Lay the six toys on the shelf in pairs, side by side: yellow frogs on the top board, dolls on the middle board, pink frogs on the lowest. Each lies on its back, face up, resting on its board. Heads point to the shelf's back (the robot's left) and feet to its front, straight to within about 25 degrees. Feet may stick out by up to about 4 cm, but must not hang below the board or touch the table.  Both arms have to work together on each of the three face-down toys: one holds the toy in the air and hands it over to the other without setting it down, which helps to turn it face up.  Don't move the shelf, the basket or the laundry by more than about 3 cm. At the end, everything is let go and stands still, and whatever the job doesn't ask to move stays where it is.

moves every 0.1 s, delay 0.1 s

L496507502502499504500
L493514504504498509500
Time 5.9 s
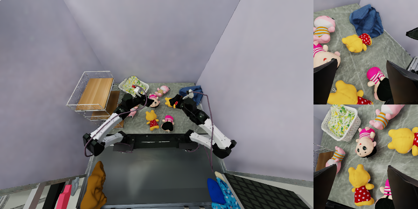C559 R539662358472534590586550508086 L488661363574513565565463433087

L487525506507497515500
L483532507509497519500
L478538508511496522500
L475539507512496524500
L479524506511496518500
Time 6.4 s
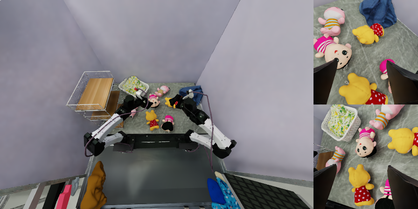C559 R539662358472534590586550508086 L485673364570523567571478433087

L478522508511496519487
L476523509512496520487
L480519508510497517491
L477523508509497519488
L475523510511496520488
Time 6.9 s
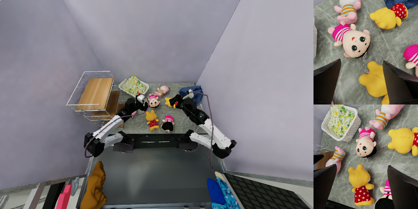C559 R539662358472534590586550508086 L479685365562533571576499435073

L471530510511496524479
L469534511511496526487
L468527513512496526481
L468525514513496526489
L469525514512496525492
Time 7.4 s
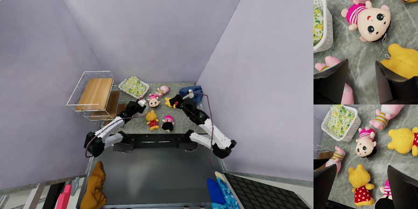C559 R539662358472534590586550508086 L469699366549544576574525438045

L470526514511497525500
L478514513510498518500
L480510512509498516500
L482507512509498513500
L485506510508498511500
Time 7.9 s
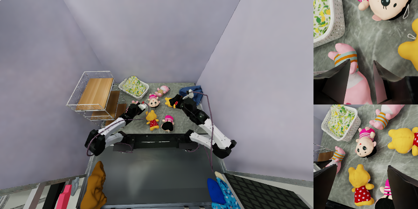C559 R539662358472534590586550508086 L460710368535550579566546441041

L485508509506498511500
L488505509506498509500
L489503509505499508500
L490503508505499506500
L492502507504499505500
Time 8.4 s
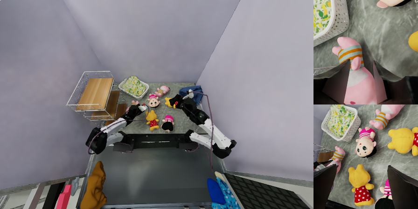C559 R539662358472534590586550508086 L456715369528552581561555443041

L493502506504499504500
L494502505503499504500
L494503504502499504500
L494502504502499504500
L495500505503499503500
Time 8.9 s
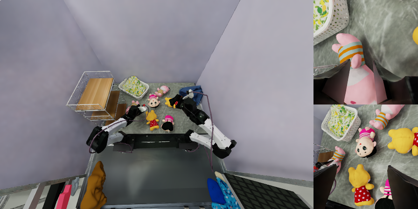C559 R539662358472534590586550508086 L454718369526553581558558443041

L496498505503499502500
L497496505503499501500
L498495505503499500500
L498496505503499500500
L498496505503499500500
L498496505503499500500
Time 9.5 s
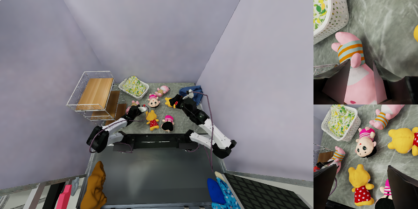C559 R539662358472534590586550508086 L454719369525554581557559443041

L498496505
L497496504
L497497504
L498497503
L498497503
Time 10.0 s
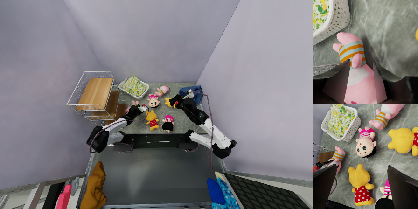C559 R539662358472534590586550508086 L454718369524553581558559444041

L499497503
L499497503
L499497503
L499497503
L499497502
L499498502
L499498502
L499499501
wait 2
L495501508503500500500
L492503516506501500500
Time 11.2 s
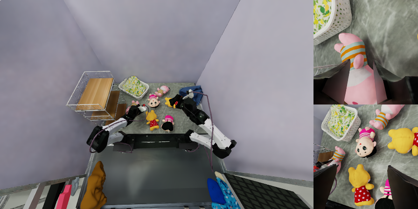C559 R539662358472534590586550508086 L453718370524552582558560445041

L491509518505501500500
L496510515503502500500
L502506512503503498500
L504502510503503498500
L504502508502503498500
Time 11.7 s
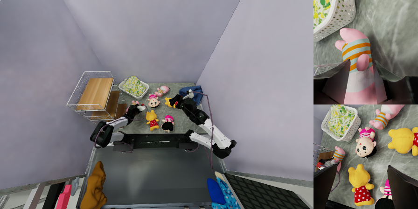C559 R539662358472534590586550508086 L448723375520551584558563448041

L503503506500503498500
L503505504499503499500
L502506503
L503505503
L504503502
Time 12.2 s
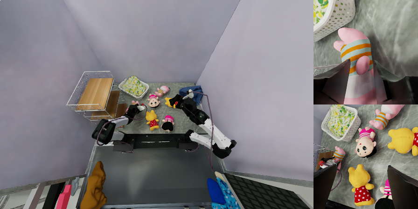C559 R539662358472534590586550508086 L447725376519552583558563448041

L505501501
L505499501
L505500500
L505500500
L504500500
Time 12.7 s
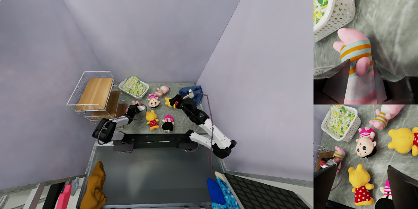C559 R539662358472534590586550508086 L447726377520551584558563448041

L504501500
L504500500
L505501499
L505500499
L505500499
L505500499
L505500499
L505500499
L504500500
L503500500
L502500500
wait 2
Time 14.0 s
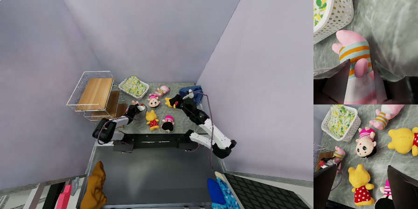C559 R539662358472534590586550508086 L448726377522551583558562447041

hold
R493498501503495500500 L500500500500499500460
R486496502506490499500 L500500500500499500460
R478497503509484498500 L500500500500499500472
R473497505512481498500 L500500500500499500482
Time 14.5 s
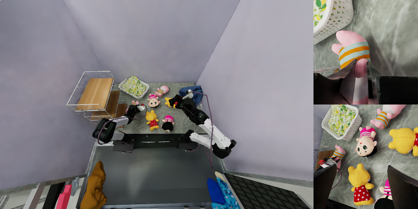C559 R537663358469534589587549512086 L448726377522551583558562447017

R470498506514478497500 L500500500500499500483
R468498506516476497500 L500500500500499500483
R467498506517475497500 L498497499498499501490
R466497505519474498500 L497494497497499501490
R465497503519474498500 L497489496496499502490
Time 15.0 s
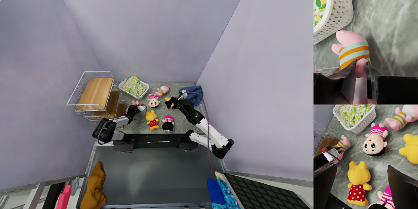C559 R528667359449527582583542537086 L448726377522551583557562446016

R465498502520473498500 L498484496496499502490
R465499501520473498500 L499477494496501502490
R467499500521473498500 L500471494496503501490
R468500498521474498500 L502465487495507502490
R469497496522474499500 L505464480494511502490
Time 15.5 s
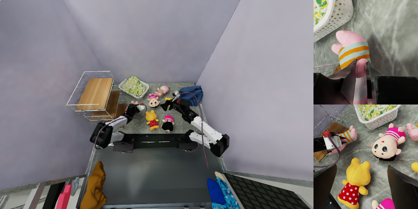C559 R517675360429520567570530565086 L448721374522556580556560443016

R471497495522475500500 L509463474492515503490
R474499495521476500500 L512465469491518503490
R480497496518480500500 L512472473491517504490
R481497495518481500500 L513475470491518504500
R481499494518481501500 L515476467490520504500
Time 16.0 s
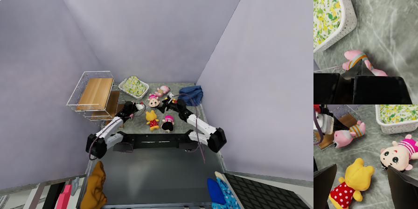C559 R508679359414514549551516585086 L450706368532558575547559434000

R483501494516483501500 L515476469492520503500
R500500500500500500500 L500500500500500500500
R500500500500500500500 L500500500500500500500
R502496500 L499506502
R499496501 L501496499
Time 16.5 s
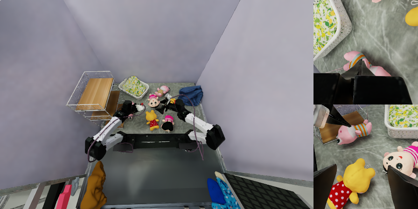C559 R504682358409512541542510590086 L453702364538562568538557427000

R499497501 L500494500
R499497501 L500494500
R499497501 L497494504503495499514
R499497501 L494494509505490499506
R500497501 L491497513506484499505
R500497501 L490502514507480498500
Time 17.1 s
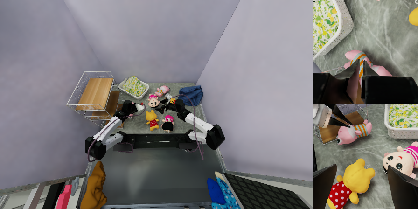C559 R504682358409512541542510590086 L452702366535561571540559430006

R499497501 L488510512506477499518
R499497501 L486514511507474499518
R499497501 L485514509507474499531
R500497501 L485513508508474498519
R500497501 L485511507508476498515
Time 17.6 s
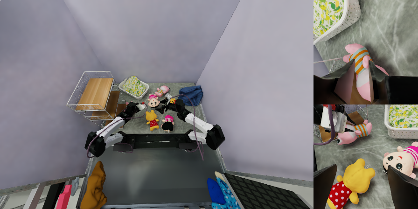C559 R504682358409512541542510590086 L449708369517558580553563443031

R500497501 L487510505508478498500
R499497501 L490505504507483497500
R499497501 L491504503506486497500
R499497501 L492503503505488498500
R500497501 L493505503504489498500
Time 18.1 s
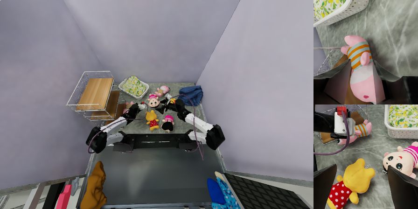C559 R504682358409512541542510590086 L445713370501553585563566458039

R500497501 L495505501503492499500
R500497501 L495505500502493499500
R500497501 L495504499501494499500
R500497501 L496506499501495500500
R500497501 L495508498500495500500
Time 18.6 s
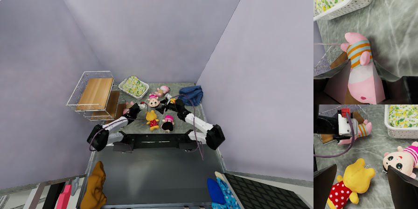C559 R504682358409512541542510590086 L444715370496552585565566463039

R500497501 L496506498500496500500
R500497501 L497503499500496500500
R500498501 L498500499501497499500
L498500499501497500500
L498499499501497499500
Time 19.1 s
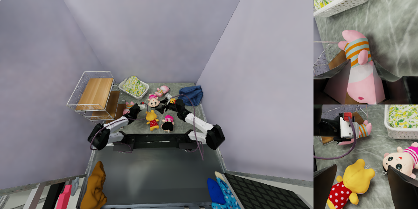C559 R504681358409512541542510590086 L443717370494553585565566463039

L498499499501497500500
hold
hold
hold
hold
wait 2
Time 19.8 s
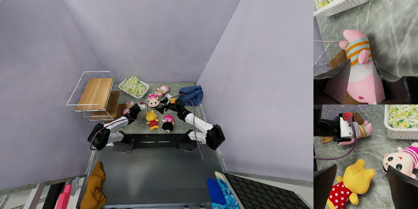C559 R504681358409511541542510590086 L443717370493552585566567465039

hold
hold
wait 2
L501501505501502498500
L502501509503503496500
L499504513503503495500
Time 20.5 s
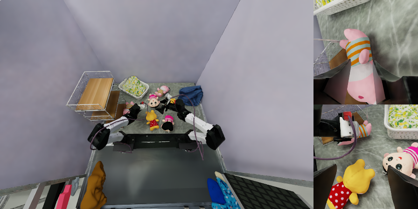C559 R504681359409511541542510590086 L443717370492551586567566466039

L495508514503503495500
L493510514502503497500
L494509513502504498500
L497507511502504499500
L499503510502504499500
